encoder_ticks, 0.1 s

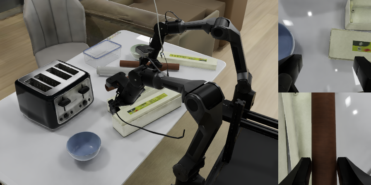R joints 15 112 -95 21 59 -56, 419 -112 127, 16 38 -91, 92 -40 0, 33. L joints -14 84 -63 0 48 -5, 325 201 175, 46 -12 -88, -26 -97 -1, 71. Camera -233 948 939, 43 -67 -60, -84 -54 0
2214,3319,966,2283,2724,1406,33,1885,3006,1328,2053,2598,1995,71

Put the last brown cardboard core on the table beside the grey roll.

2185,3371,850,2233,2722,1607,22,1885,3006,1328,2053,2598,1995,70
